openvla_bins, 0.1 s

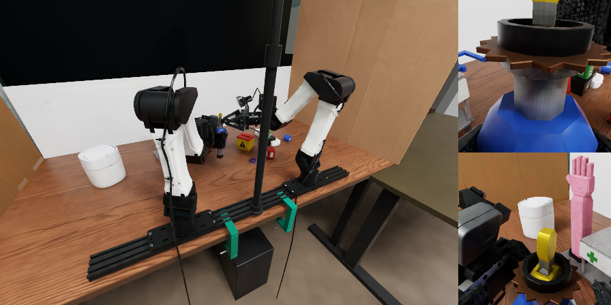R -11 -137 787, -99 9 -11, -14 -43 89, 65. L -40 -84 812, 39 -38 84, 92 19 -34, 54. Camera 528, 0 -86 -51

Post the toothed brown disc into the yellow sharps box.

125 129 128 128 128 127 177 128 128 128 128 128 128 111
